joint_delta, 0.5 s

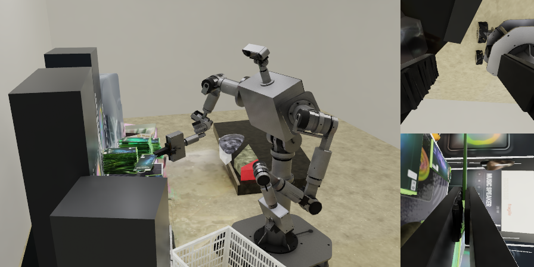R joints 112 -68 -104 -117 -38 41 -27, 628 -257 126, 97 20 -11, 11 2 99, 3. L joints 49 90 -101 -112 -18 148 -25, 371 448 -1, -40 1 -92, -3 -100 1, 72. Base. Camera 1237 1414 883, -43 -84 -34, -89 46 0

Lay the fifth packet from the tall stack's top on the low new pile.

R477573487617435265648497 B500500500
